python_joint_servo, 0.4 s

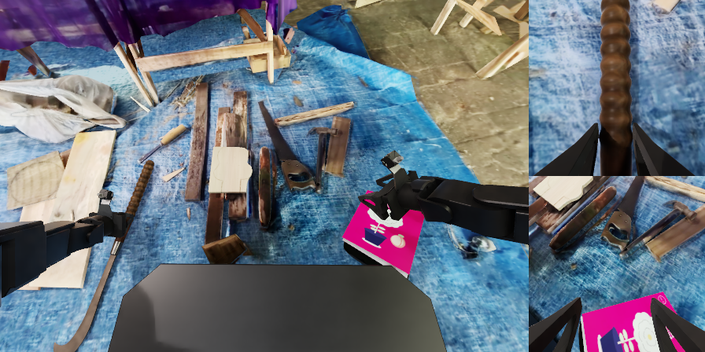R joints -47 60 99 -102 -63 -13 11, 478 -241 246, 49 41 -76, 65 -76 0, 68. L joints 27 -39 -88 24 83 -19 9, 482 481 33, 58 -7 -81, -11 -99 1, 33. Torso joints 325. Base. Camera 217 23 769, 50 0 -87, 1 -100 0
right.servo_j([-0.829, 1.042, 1.732, -1.777, -1.104, -0.231, 0.194])
right.gripper.move(0.068)
left.servo_j([0.473, -0.684, -1.529, 0.420, 1.442, -0.326, 0.158])
left.gripper.move(0.033)
torso.move(0.325)
base.move(0.000, 0.000, 0.000)

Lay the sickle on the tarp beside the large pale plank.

right.gripper.move(0.069)
left.servo_j([0.470, -0.681, -1.528, 0.388, 1.442, -0.344, 0.174])
left.gripper.move(0.055)
